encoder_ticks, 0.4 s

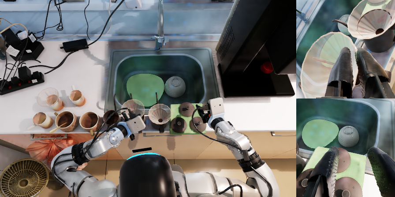R joints 23 -74 -31 -33 93 36 -16, 287 -253 159, 87 11 -48, 12 -99 -1, 39. L joints -57 61 -39 -46 -64 62 9, 280 14 147, 59 -62 -52, -80 -36 -48, 7. Camera 11 -5 862, 44 -4 -90, -14 -99 -3
2314,1205,1701,1670,3104,2457,1860,39,1400,2740,1602,1522,1320,2750,2146,7

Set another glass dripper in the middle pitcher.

2314,1205,1701,1670,3104,2457,1860,39,1480,2721,1490,1543,1497,2650,2123,0
